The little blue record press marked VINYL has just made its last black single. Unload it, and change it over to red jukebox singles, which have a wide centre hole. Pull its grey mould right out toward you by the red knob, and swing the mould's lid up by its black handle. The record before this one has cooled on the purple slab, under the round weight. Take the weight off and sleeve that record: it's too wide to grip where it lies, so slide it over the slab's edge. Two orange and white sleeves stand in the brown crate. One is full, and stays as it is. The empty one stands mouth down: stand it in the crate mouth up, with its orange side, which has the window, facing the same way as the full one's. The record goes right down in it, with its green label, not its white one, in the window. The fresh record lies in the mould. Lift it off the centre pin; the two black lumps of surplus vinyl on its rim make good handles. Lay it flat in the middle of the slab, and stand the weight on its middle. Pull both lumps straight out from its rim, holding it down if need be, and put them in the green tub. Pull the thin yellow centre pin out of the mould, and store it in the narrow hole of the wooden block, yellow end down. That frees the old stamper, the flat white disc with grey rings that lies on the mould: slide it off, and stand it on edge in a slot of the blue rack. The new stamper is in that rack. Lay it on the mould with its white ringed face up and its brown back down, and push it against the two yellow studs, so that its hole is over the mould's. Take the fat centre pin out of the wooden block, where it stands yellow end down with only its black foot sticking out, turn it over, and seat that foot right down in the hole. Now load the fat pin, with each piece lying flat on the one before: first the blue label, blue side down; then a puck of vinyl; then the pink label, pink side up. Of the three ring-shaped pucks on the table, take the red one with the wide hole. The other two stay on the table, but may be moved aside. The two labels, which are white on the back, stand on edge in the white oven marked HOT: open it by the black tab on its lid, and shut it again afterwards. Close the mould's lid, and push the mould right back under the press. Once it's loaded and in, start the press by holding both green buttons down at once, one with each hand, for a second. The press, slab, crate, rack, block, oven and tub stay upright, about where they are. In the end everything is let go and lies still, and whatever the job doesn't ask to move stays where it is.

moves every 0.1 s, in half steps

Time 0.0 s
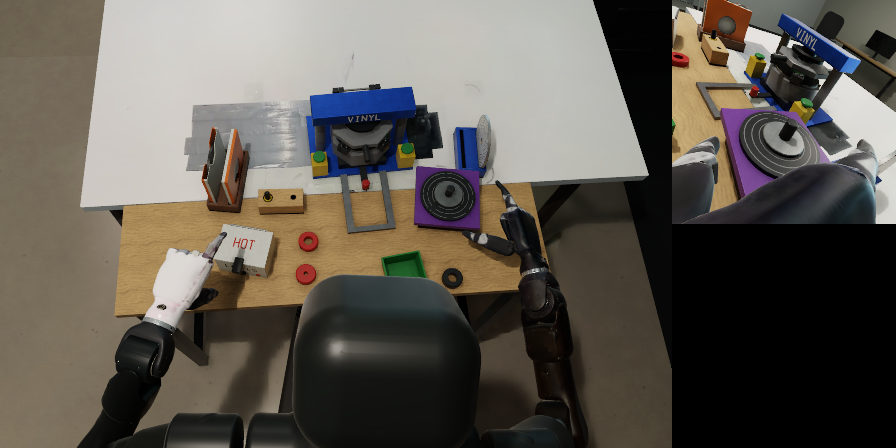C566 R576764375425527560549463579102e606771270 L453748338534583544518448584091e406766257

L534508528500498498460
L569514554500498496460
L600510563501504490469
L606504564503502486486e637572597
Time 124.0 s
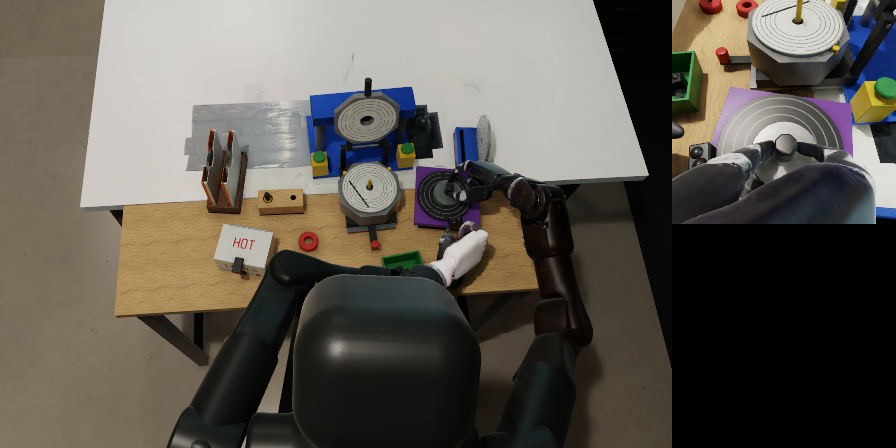C566 R564774389430571496496501600017e604746311 L570775365495548587600497507043e484741329

R545632436463506482490 L492520534500502502500
R545632436463506482490 L488522537500502502500
R545632436465506482490 L491514525
R547632435463506482490 L493508510
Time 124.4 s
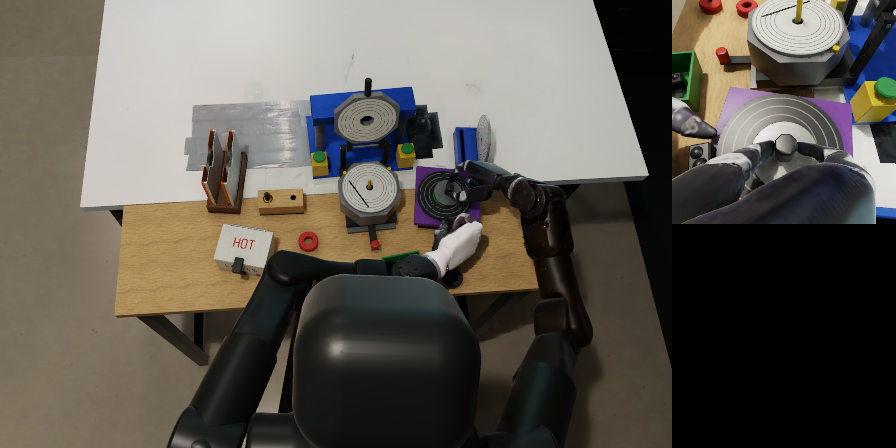C566 R564774389430571496496501600017e604746311 L569778370496548588600497506043e483741329

R547632435463508482490
R545632436463506482490
R545632436463506482490
R545632436463506482490
R547632435463506482490
R547632435463506482490
R535634434465506484490 L500500500500500500460
R526634432465504484490 L500500500500500500460
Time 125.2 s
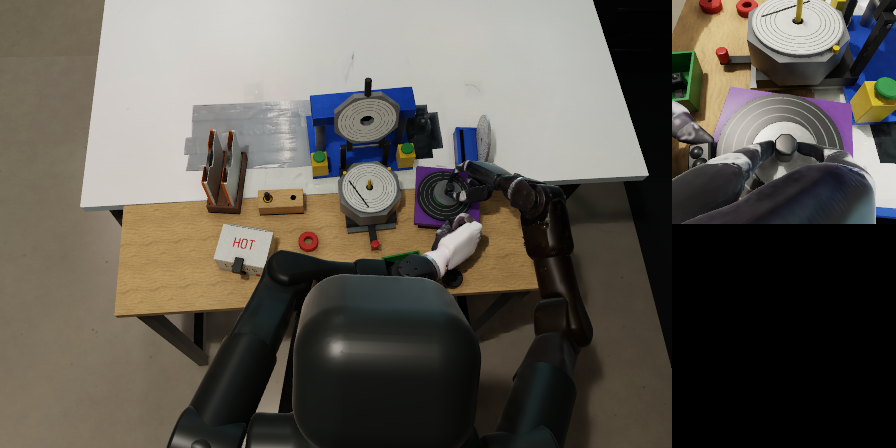C566 R564774389430571497496501600017e604746311 L569778370496548588600497506025e483741329

R518636431465502484490 L500500500500500500480
R510636429465500486490 L500500500500500500480
R512636429465500486490 L506500492500502500480
R512636431463500486490 L511500485498504500490
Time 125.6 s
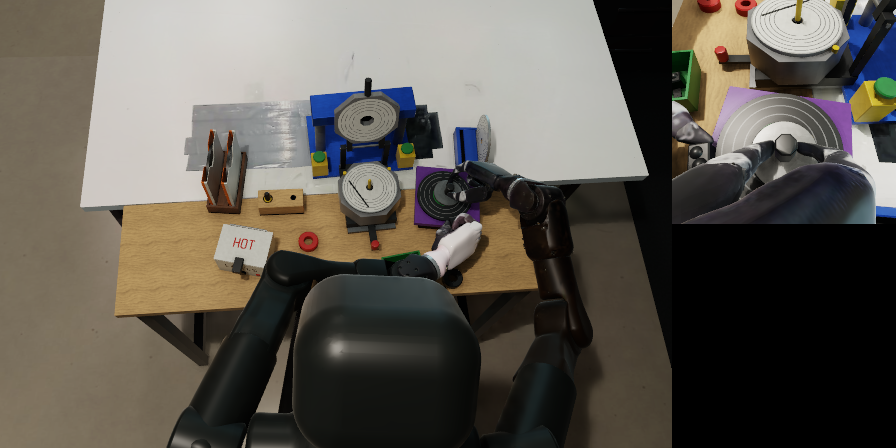C566 R564774389430572497496500600017e604747311 L569778370496548588600497506025e483741329

R512636431463500486490 L515502481498506500490
R514636429463500486490 L519502477498506500490
R512636431463500486490 L522502471498508498490
R512636431463500486490 L528502464498508498490e511512489
R512636429463500486490 L534504458496510498490
R512636429463500486490 L537504452494512498490
R512636431463500486490 L531504452496510498490
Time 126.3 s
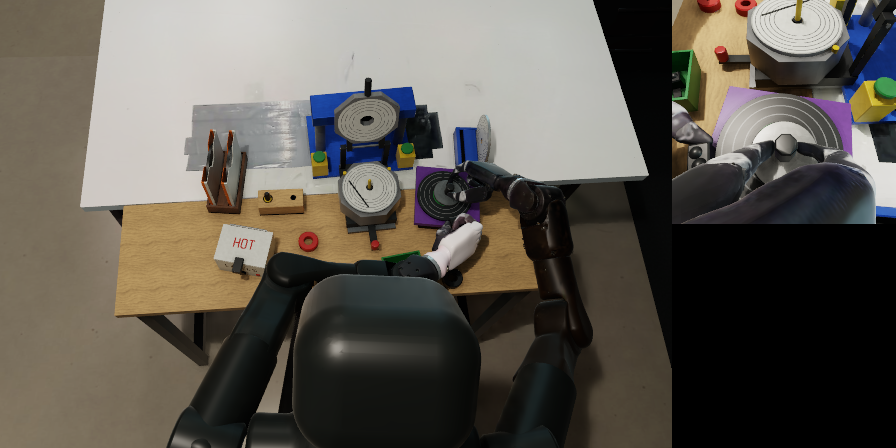C566 R564774389430572497496500600017e604747311 L569778370495548588600498507025e483742329

R514636431463500486490 L526502455498508500490
R512636429463500486490 L520502455498506500490
R514636429463500486490 L516502455498506500490
R514636431463500486490 L518502459498508498490
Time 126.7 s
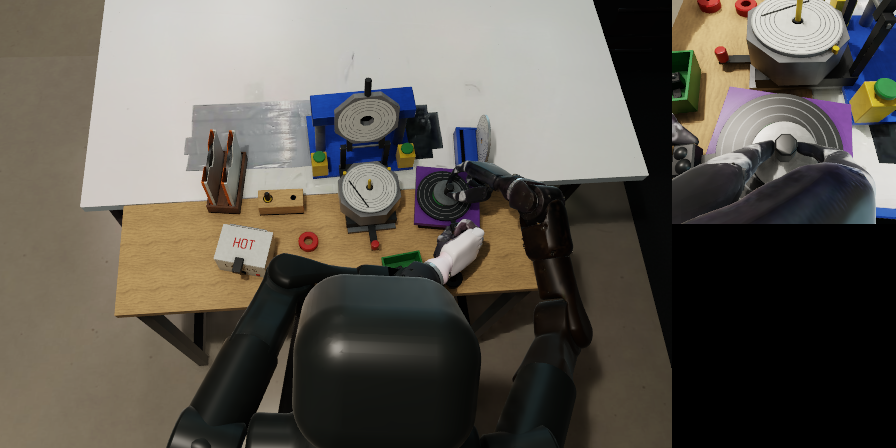C566 R564774389430571497496500600017e604747311 L569778366495548588600498507025e484743328

R514636431463500486490 L515502475498506498490
R514636429463500486490 L509502487
R514636431463500486490 L504500496
R514636431463500486490 L504500496
R514636431463500486490 L504500496
R514636429463500486490 L506500496
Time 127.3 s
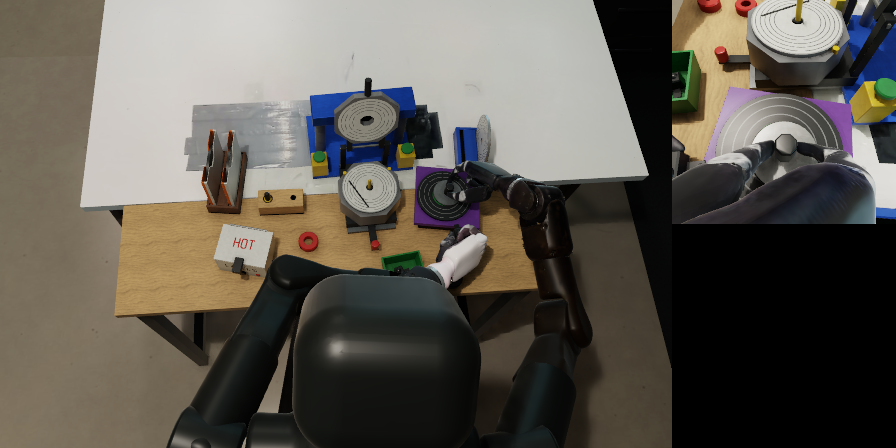C566 R564774389430572497496500600017e604747311 L571779364496548587600498505025e484743328

R514636431463500486490 L504500496
R514636431463500486490
R514636429463500486490
R514636431463500486490
R513612441469500490490
R510588453475500491490
R508568464482500493490
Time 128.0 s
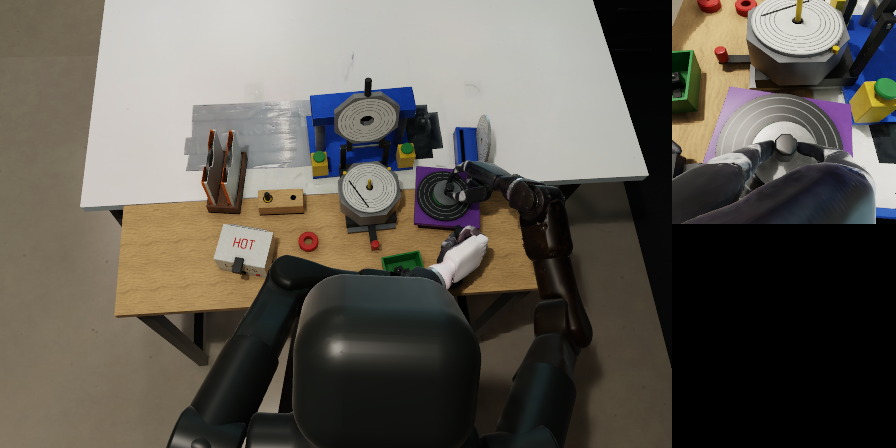C566 R564774389430572497496500600017e604747311 L571779364497549587600498505025e484743328

R505550474486500495490
R503530486492500496490
R500510496496500498490
R498502492
R495496490
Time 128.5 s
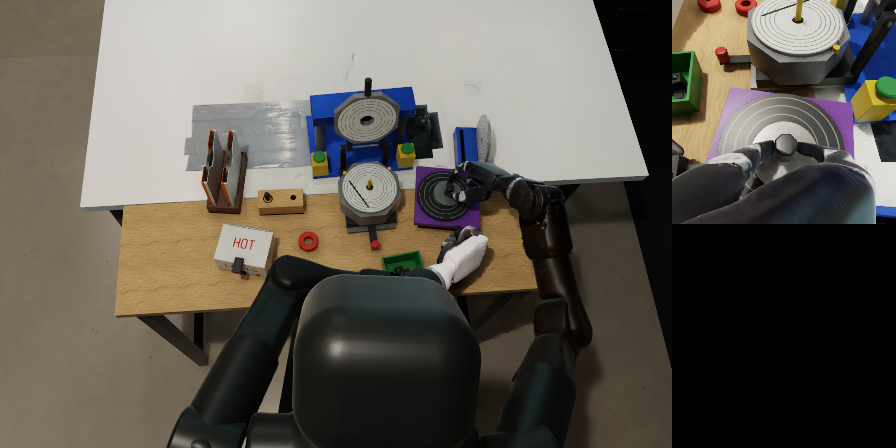C566 R564774388431572496497502600017e604747311 L571779364497549587600498505025e484743328

R493502490
R489512491
R494518492
R496520494
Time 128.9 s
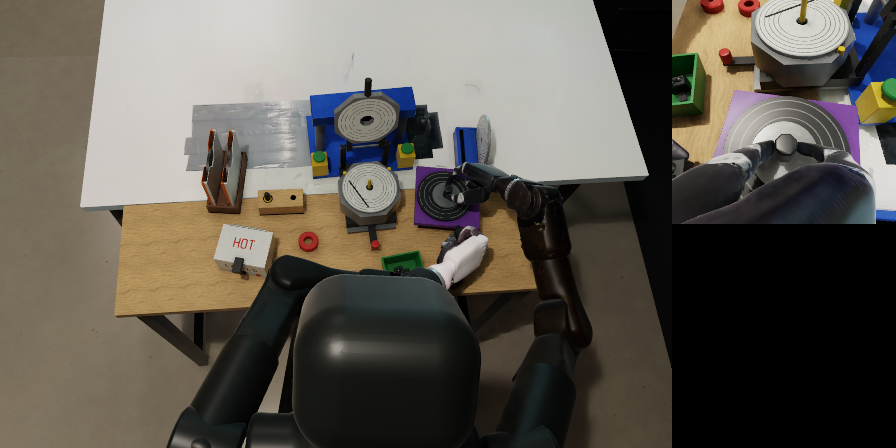C566 R563773387431573496496502600017e604747311 L571779364497549587600498505025e484743328

R498520496
R498518496
R498516496
R498516494
R498516494
R498516494
R498514494
R498514494
R498514494498500500527
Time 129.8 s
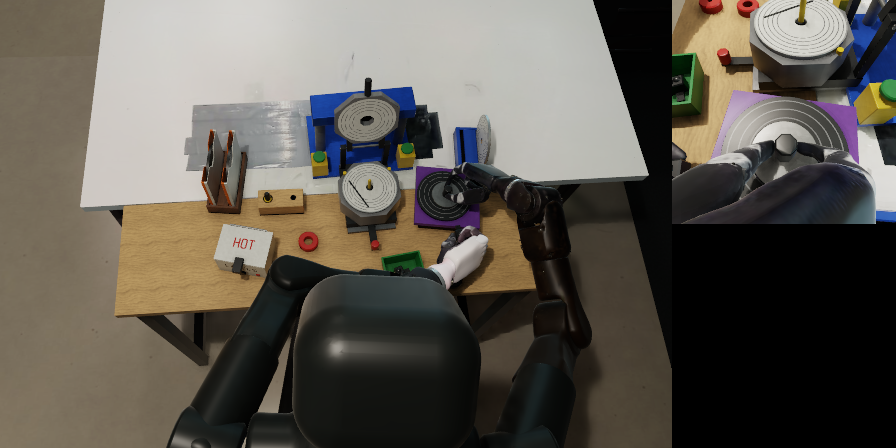C566 R563774388431572497496501600018e604747310 L571779364497548587600498505025e484743328

R498514494498500500527
R498514494496500500515
hold
hold
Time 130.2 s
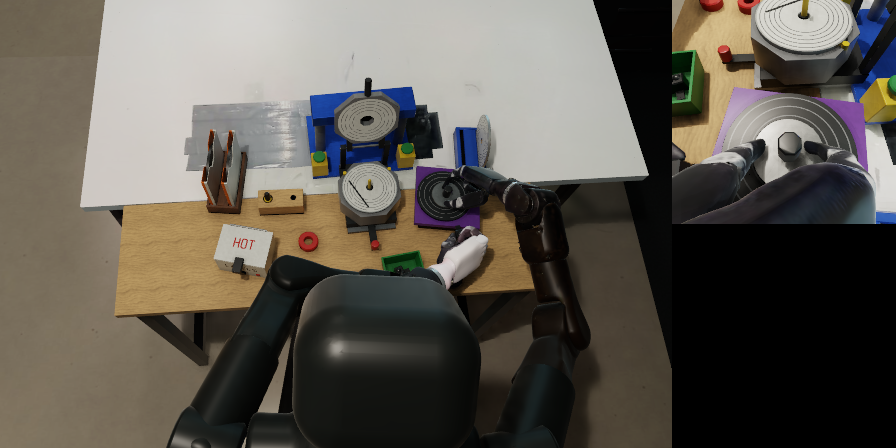C566 R563776387431572496497503600032e603748310 L571779364497549587600498505025e484743328

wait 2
R510488501 L500480500
R522476501 L500462500
R528470500 L473452481482510493490
R532464504 L446448467463518484490
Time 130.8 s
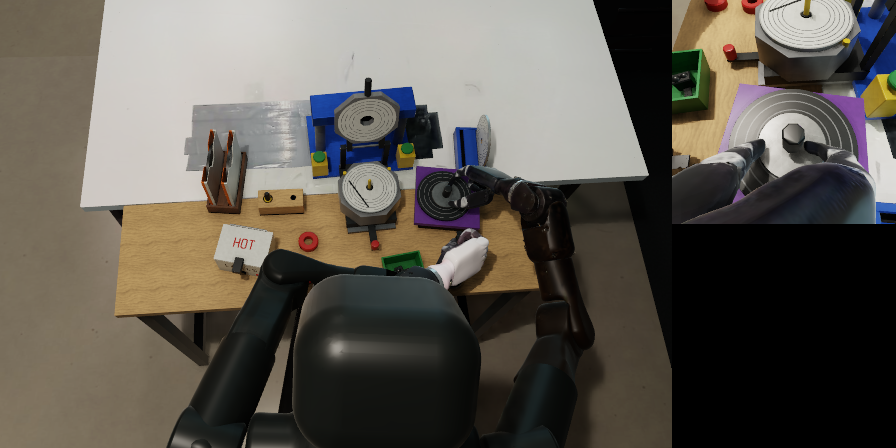C566 R566774386431572494496504600032e606747309 L569774358503559581600495500025e479741330

R552446495524510499500 L426456466457520482490
R571430484544520498500 L422466466455520482490
R589434471548524495500 L426482462455520480490
R594452463544526496500 L424496464455518480490
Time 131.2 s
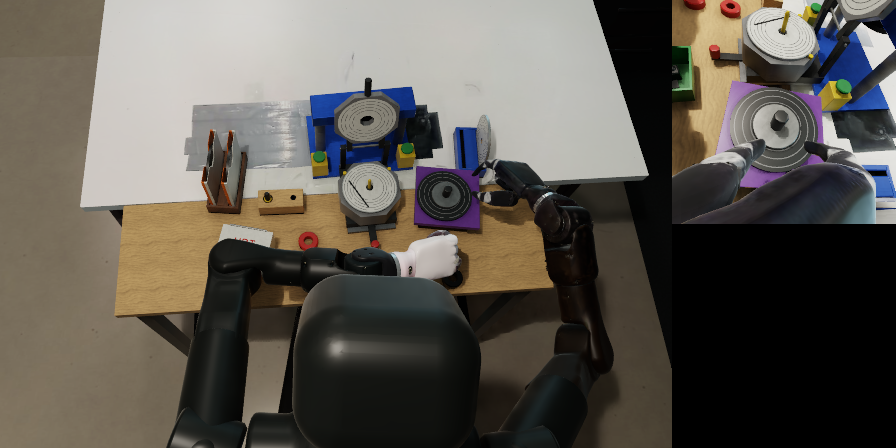C566 R574761386432570519506479598032e612749301 L557768349522578558598482489025e460739334

R590454465546526496500 L422516462453516482490
R586452463546526496500 L424524462453516482490
R584452463544524496500e500548422 L451532483474508491490
R582450464544524496500e488548431 L476536505494500498490
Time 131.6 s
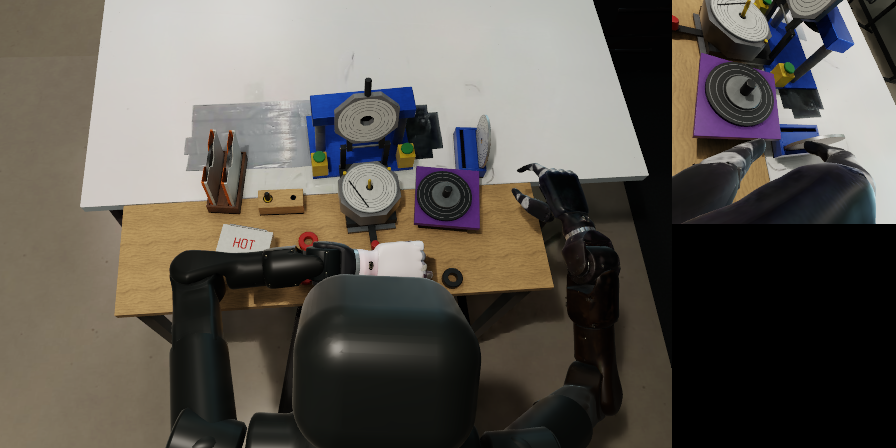C566 R594746382442558558523443579032e617758284 L545772341536588530593467485025e443743330

R574450466546524500500 L496532504
R568452466546522500500 L498534500
R572452468546524500500 L500534500e502502500
R574450470546524498500 L502534500e504498502
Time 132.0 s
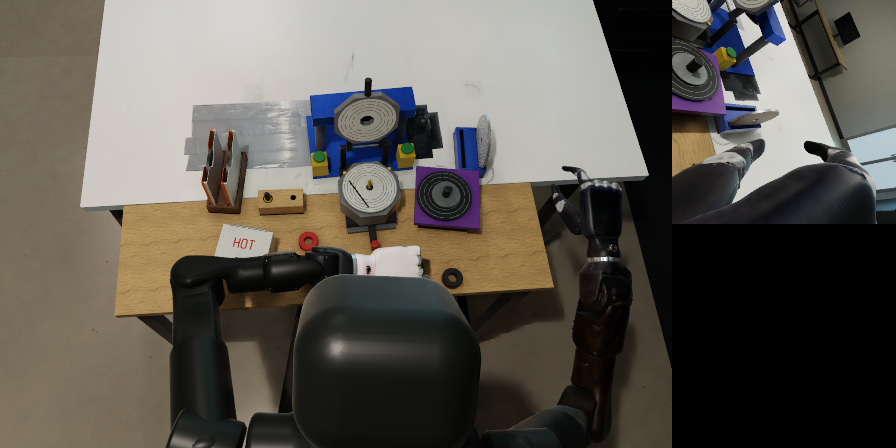C566 R609733377454533583532420550032e614764275 L544778341537588529593466485025e443745329

R543474480526514499500 L500532504
R516500491504504502500 L502528506
L502516504
L502508502
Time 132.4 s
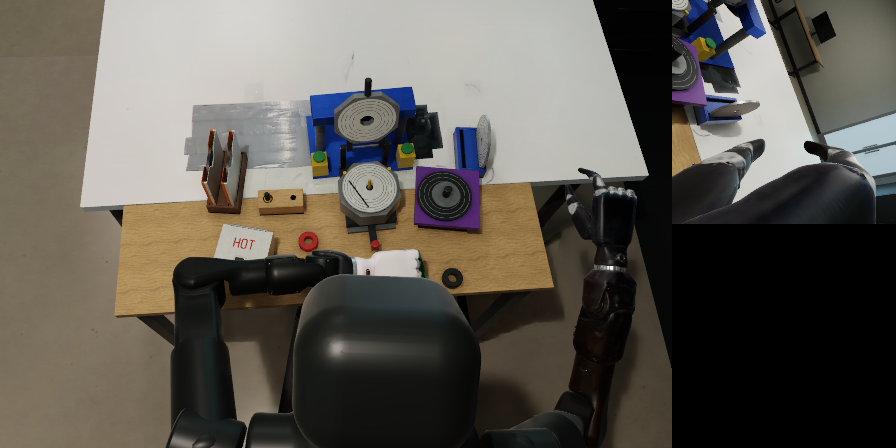C566 R612732376458527586534416543032e613766272 L544783341536589529593467484025e443746328

R500496498
L502498504
L502498504
L502498504
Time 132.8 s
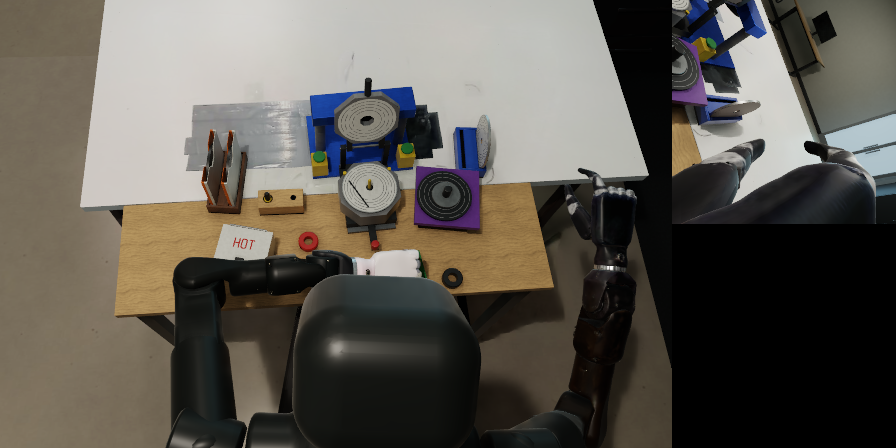C566 R612732376458528586534417543032e613766272 L544783341536589529593467484025e443746328

hold
hold
hold
R500500500502500500491 L500498502500500500517
R500500500502500500491 L500498500500500500517
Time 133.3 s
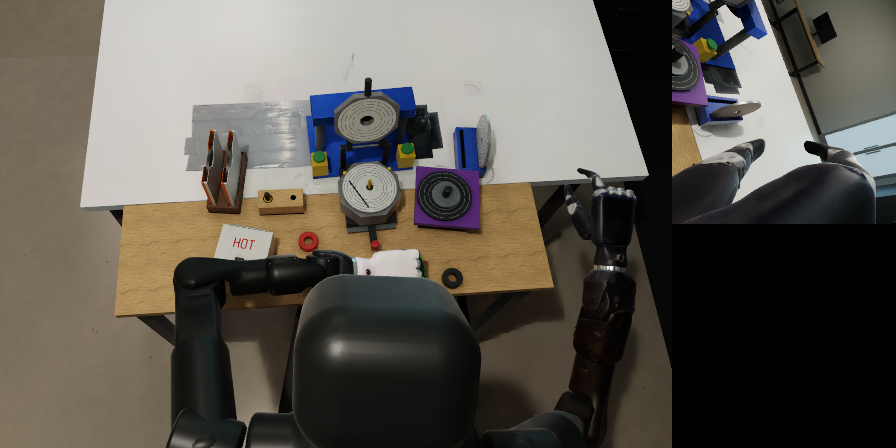C566 R612732376457528586534417544031e613766272 L544783341536588530593467485027e443746328

L500500500500500500513
L500500500500500500505
hold
hold
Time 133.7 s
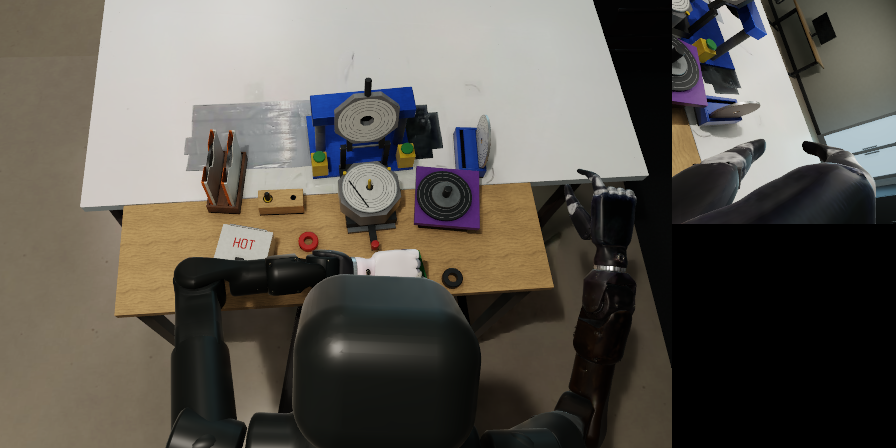C566 R612732376457527586534416543030e612766273 L544783341536588530593467485031e443746328

hold
R456512510498500500500 L500474500
R413524521496498502500 L500450500
R379530525494492504500 L500432502
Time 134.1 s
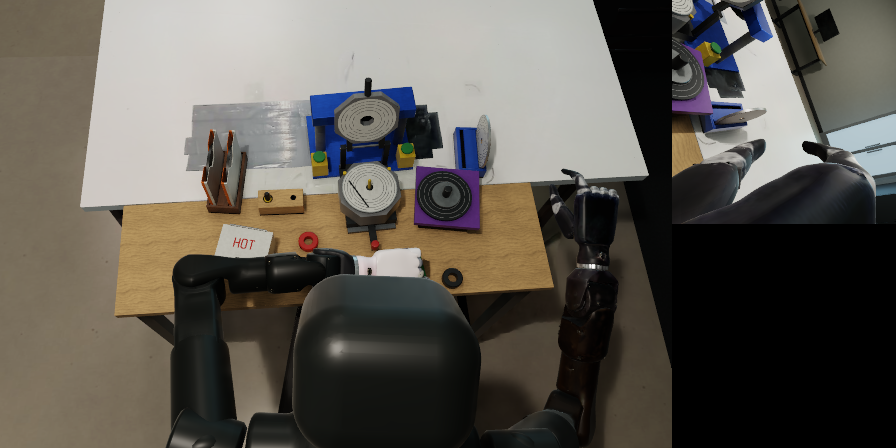C566 R603735378458529586534417545030e607769274 L545778340536589528593467485031e442744329

R377530525492492506500 L498430506
R379528525492492506500 L455444518499488490500
R379530525490490509500e408528537 L415456529499476480500
R379532525487486511500e404524539 L386474536497466476500
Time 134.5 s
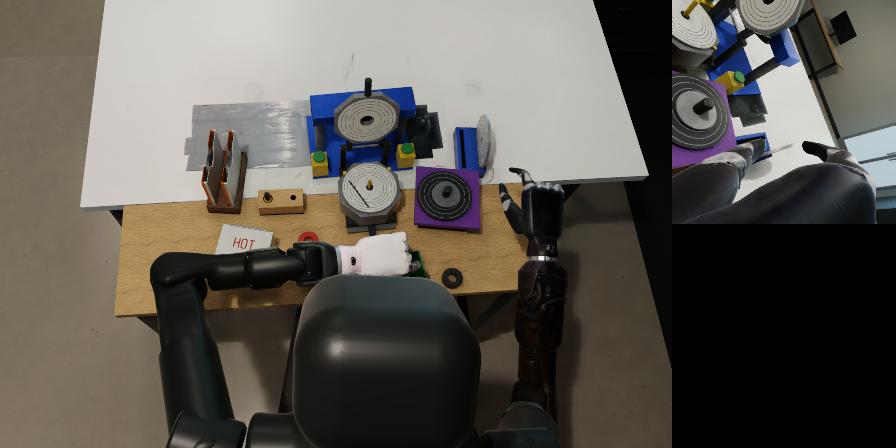C566 R582743382454535581534422553030e594774280 L536766345542585533590457494031e433741327

R377532525483484513500 L382482532495466476500
R377534527479482513500 L383482528493468476500
R383534526475480513500e418500544 L385480530493468476500
R387538526469476514500e419494550 L385480528493468476500
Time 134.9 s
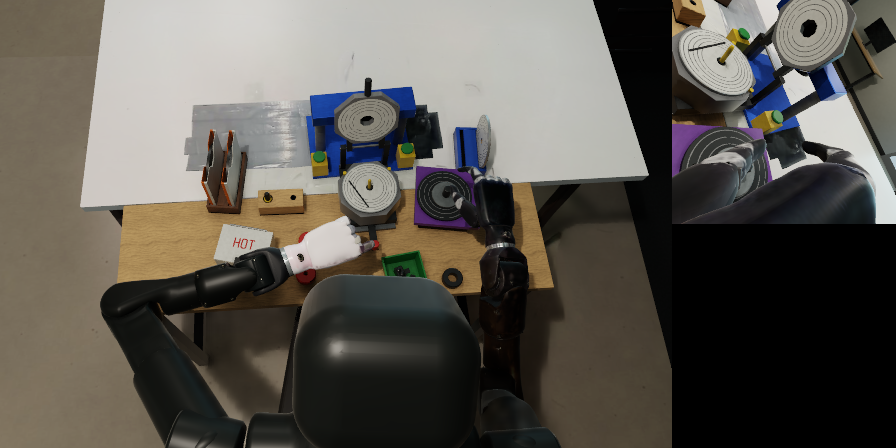C566 R560753386441545567531436570030e580775287 L515760351549577541580442514031e414743314

R383534524465474518500 L385480528495468476500
R393530524461472520500 L387480528495468476500
R403528523459470520500 L387480528493468476500
R415524523459470516500e452460569 L387480528493468478500e448504423
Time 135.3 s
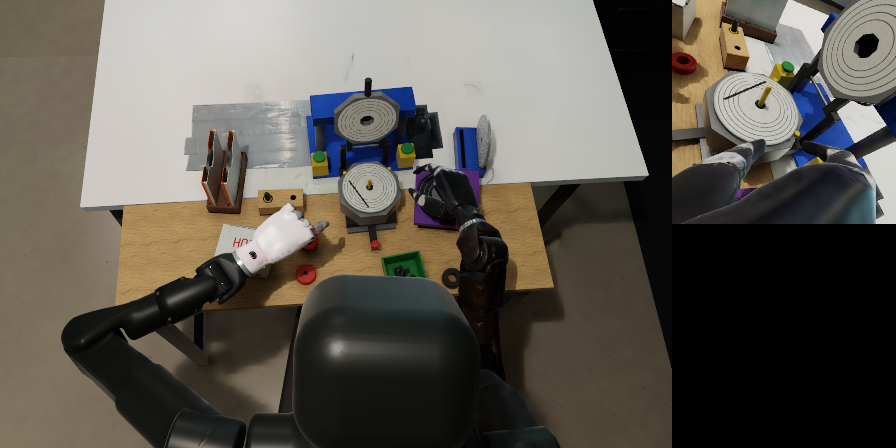C566 R541762388425553539522464591030e572771298 L495753358553569550563429532031e401743301

R421520522459470516500e452454571 L387480528495468478500e456504424
R421512522459470520500 L389480526495470476500
R427512520459468518500 L389482526493470476500
R463500518476482509500 L387480530495468476500
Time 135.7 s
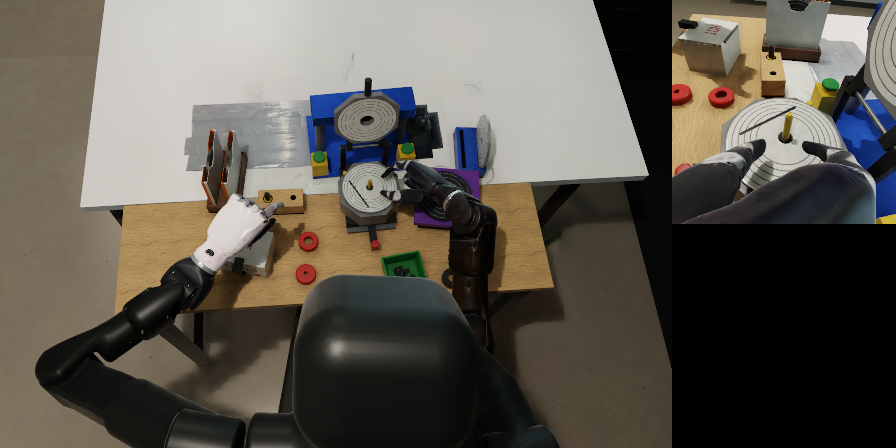C566 R527768390414550508506495600030e566763309 L475747364555560559540420544031e394743289

R489486513494494502500 L387478530495468478500
R500486506 L389480528495468478500
R502494502 L389476528495468478500e489508452
L391478528495468476500e494514456
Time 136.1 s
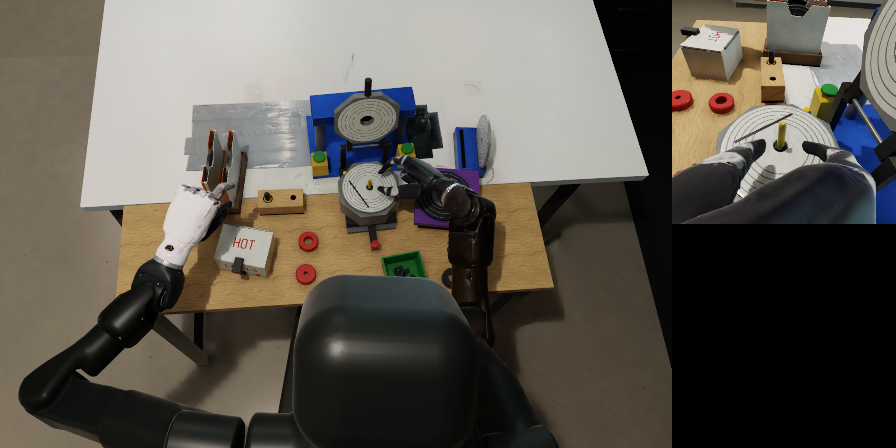C566 R527767391413549506505496600030e566761311 L454740370550552569515416552031e390742280

L391478528495468474500
L395478528495470476500
L393474530495470476500
L391472530497468476500e501510486
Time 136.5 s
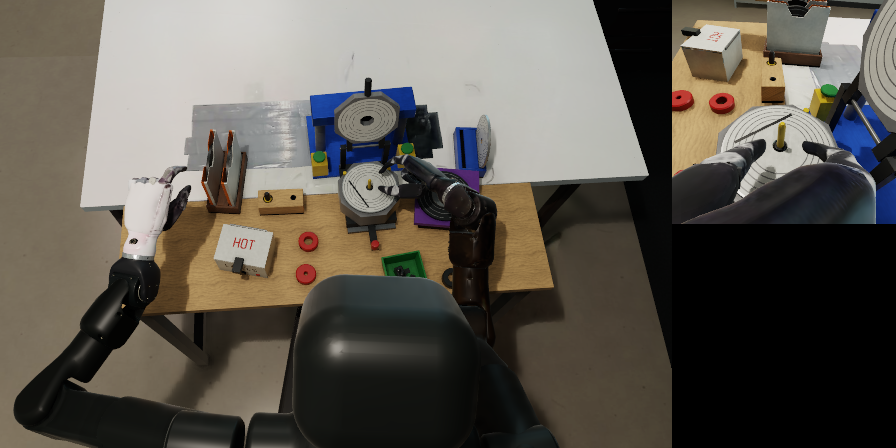C566 R527766391413549506505496600030e566760311 L433734377544546577488418556031e390742276

Re490502499 L391470528497468476500e505514490
Re490502499 L437486515497482484500
R496502500 L480498505500494496500
R494502498 L500504500
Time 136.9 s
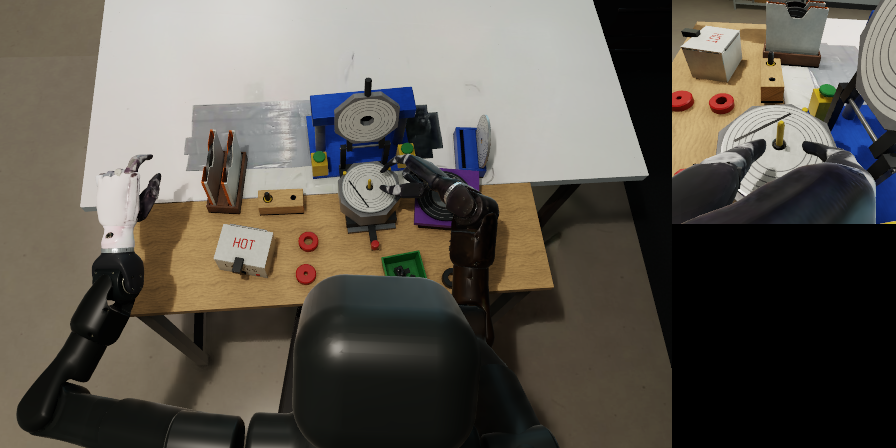C566 R528766392413549506505496600030e565760312 L422731380538543582475420554031e390744275

L502504498
hold
hold
hold
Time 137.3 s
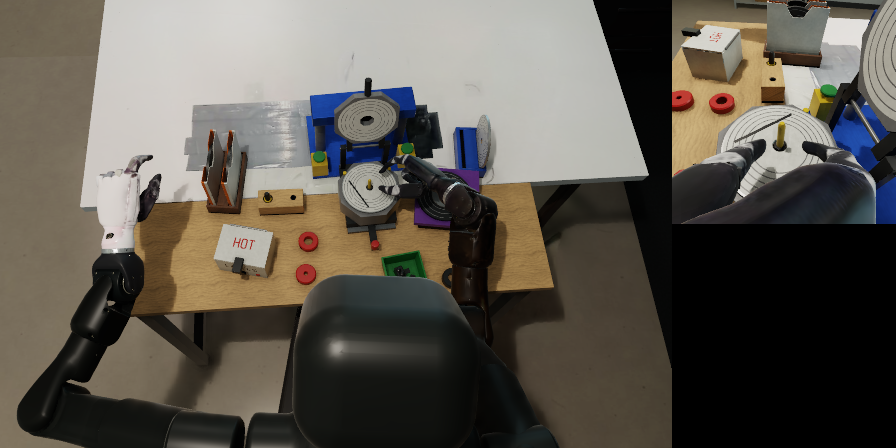C566 R527766391413549506505496600029e565760311 L422731380538543582475420554031e390744275

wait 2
R486508501
R472514502
R462520500
R460522500
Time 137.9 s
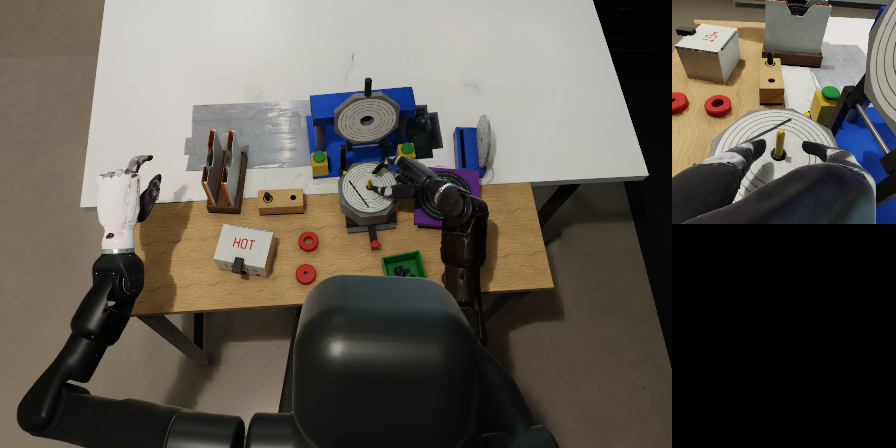C566 R523768392413549507505496600029e562761311 L422731380538543582475420554031e390744275

R474514499
R488506499
hold
hold
hold
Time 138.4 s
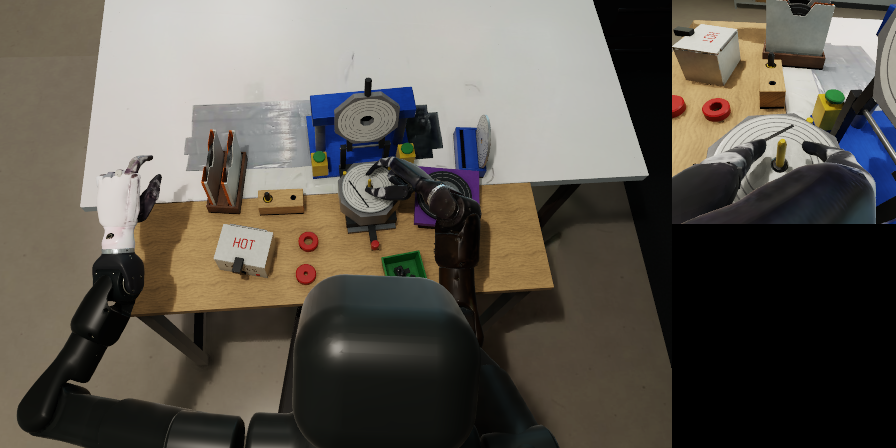C566 R520769392413549506504496600029e560761311 L422731380538543582475420554031e390744275

hold
hold
R500500500500500500474
R500502498500500500474
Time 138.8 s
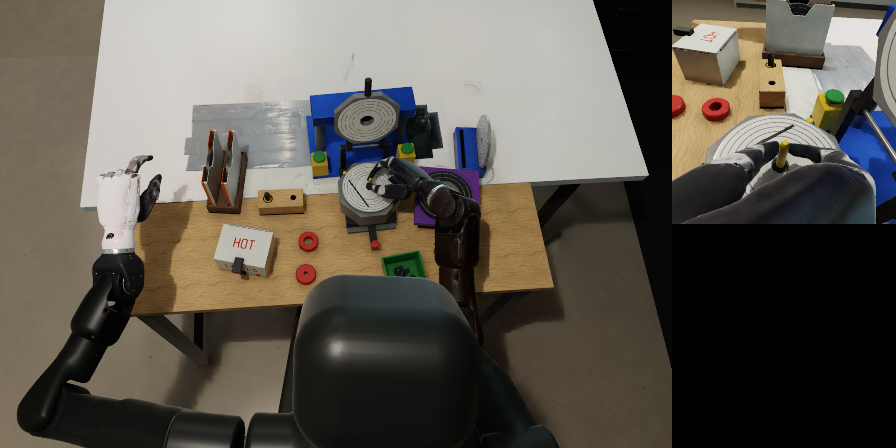C566 R520770392413549506505496600007e560761311 L422731380538543582475420554031e390744275

hold
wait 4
R500484498
R500464498
R498442500
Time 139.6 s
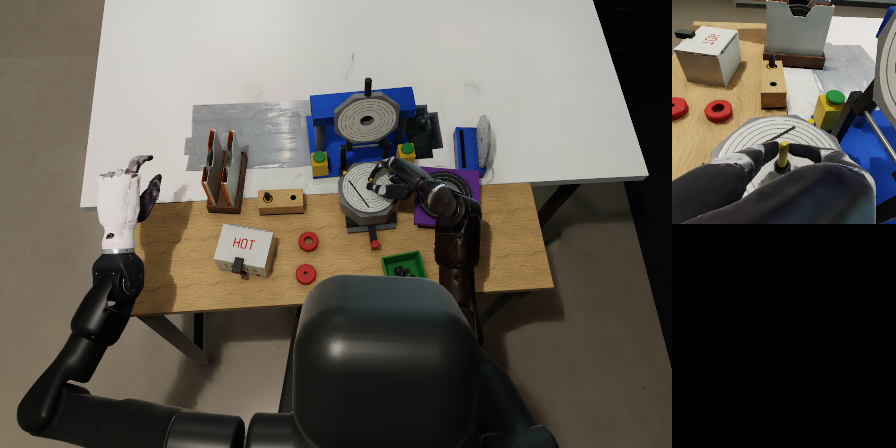C566 R520767391413549506505497600006e560760311 L422731380538543582475420554031e390744275

R498428502
R498446504
R500470506
R502488504
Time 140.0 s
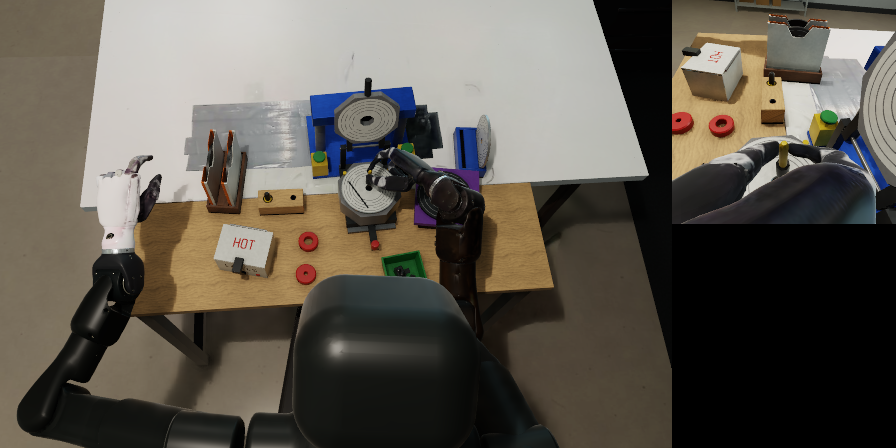C566 R519759391413549506504495600006e560758314 L422731380538543582475420554032e390744275

R502496502
R504496502
R504496502
R502498502
hold
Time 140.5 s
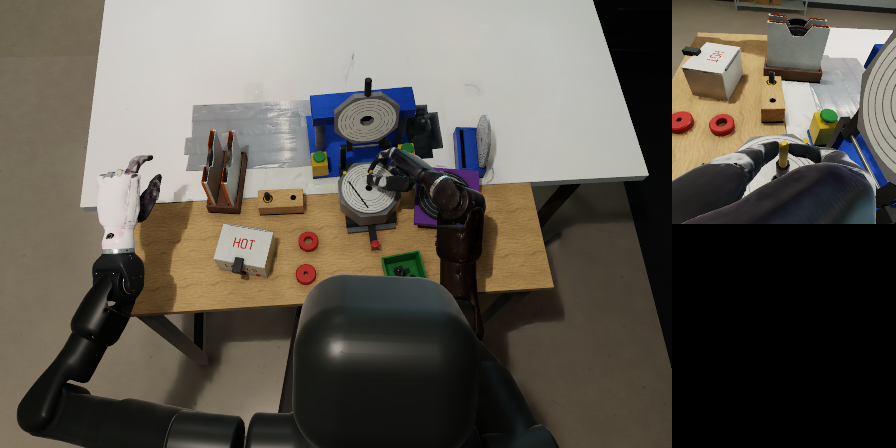C566 R520759391413549506504496600006e561758314 L422731380538543582475420554032e390745275

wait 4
R492468468498480508499 L511500489495508476496
R485438437497458516499 L521502479492514454500
R486422429499452520499 L530504470493516448500
R488424431499454520499 L532504466493518446500
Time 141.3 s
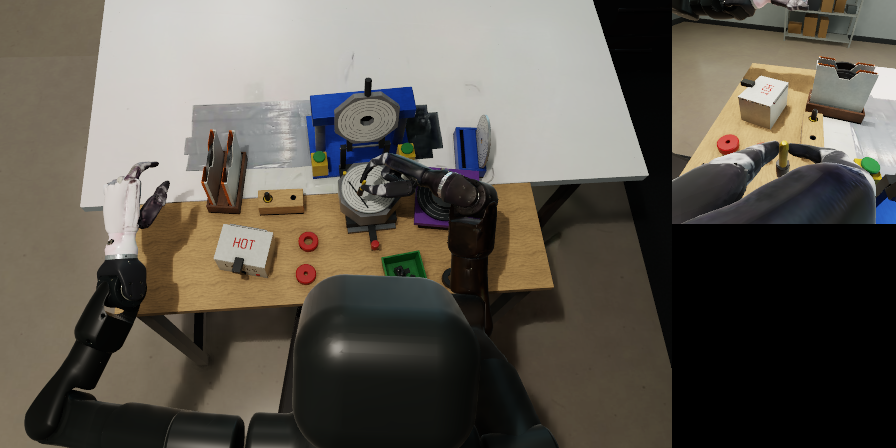C566 R515748378409536478476498597006e565755316 L426731376557533575458434562032e392749272

R486440429497454518499 L536502464493518446500
R484454431495456518499 L534500464493518446500
R472466433495456520499 L540500462493520446500
R458472432495456524499 L540500462493520448500
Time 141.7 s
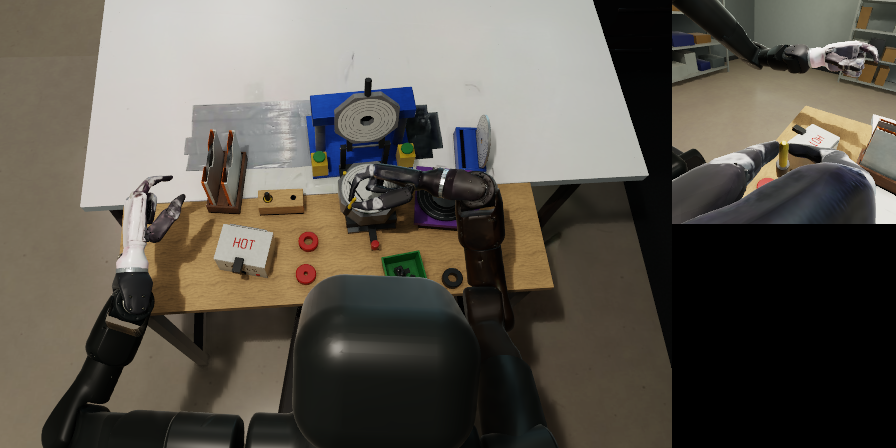C566 R510737362417520448446494584006e573752319 L432731369576511564445457572032e397756267

R458462430498460532499 L542498464493520448500
R464452430498464538499 L542498466495520446500
R478472457499478524499 L546500465495522446500e545548480
R489498485498492506499 L548504465493522448500
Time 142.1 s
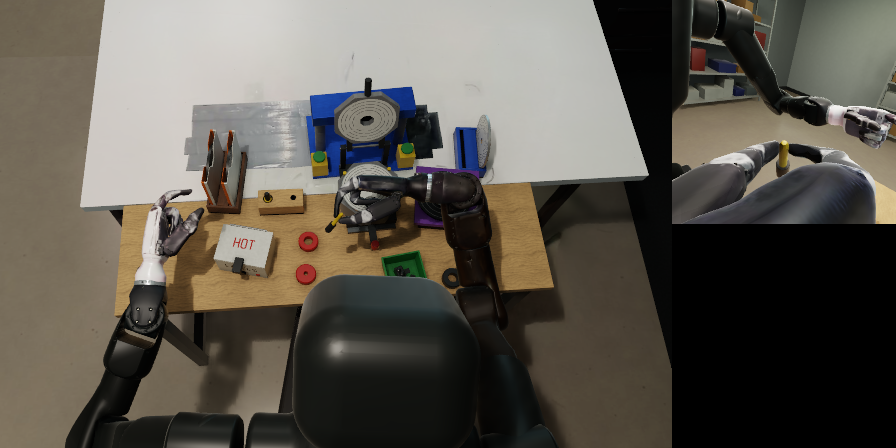C566 R504730352426505433433483572006e571752319 L439732363584487553445480581032e403763264

R496502496e526496501 L550504467493522448500
Re534492502 L552504469493522446500
R506506504 L559508471493522446500
R506500504 L567510472493524448500
